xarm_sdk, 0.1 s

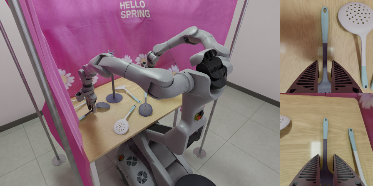R 632 -233 58, 34 -13 -93, -4 -99 12, 43. L 632 322 35, 9 -1 -100, 99 12 9, 42. Camera -391 696 897, 63 -53 -57, -64 -77 0
right.set_servo_cartesian([631.6, -232.9, 58.1, 172.6, -20.2, 0.0])
right.set_gripper_position(305)
left.set_servo_cartesian([631.9, 321.7, 34.9, 174.9, 1.2, 96.9])
left.set_gripper_position(300)

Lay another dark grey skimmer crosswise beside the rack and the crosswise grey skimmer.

right.set_servo_cartesian([631.5, -232.7, 48.9, 172.6, -20.3, -0.1])
right.set_gripper_position(311)
left.set_servo_cartesian([631.9, 321.6, 35.1, 175.0, 1.2, 96.9])
left.set_gripper_position(311)
